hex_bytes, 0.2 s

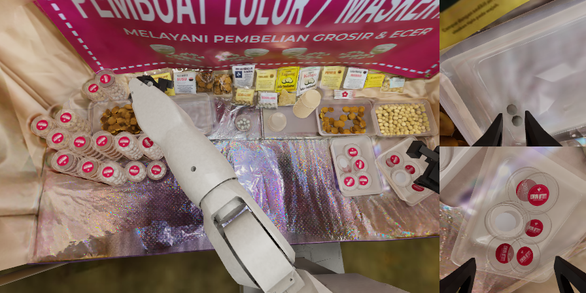R 629 678 124, 12 99 6, 58 -12 80, 74. L -165 743 309, 2 100 8, 97 1 -25, 21. Base. Camera 775, 3 96 28, 100 -3 0

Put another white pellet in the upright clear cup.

8008008008008008002BE7FE7FC80C800800800C41800800800
